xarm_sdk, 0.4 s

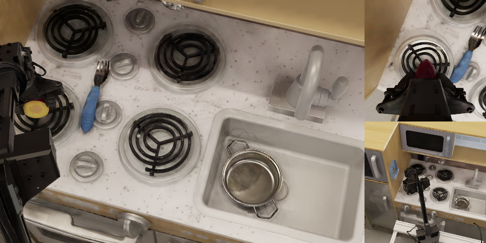R 353 189 62, 9 4 -99, 42 -91 0, 37. Camera 4 -132 900, 41 10 -91, 24 -97 0
arm.set_servo_cartesian([353.2, 188.6, 61.6, 180.0, -6.0, 25.1])
arm.set_gripper_position(611)

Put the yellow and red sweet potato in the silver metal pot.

arm.set_servo_cartesian([354.1, 185.3, 64.3, 180.1, -5.4, 24.3])
arm.set_gripper_position(436)
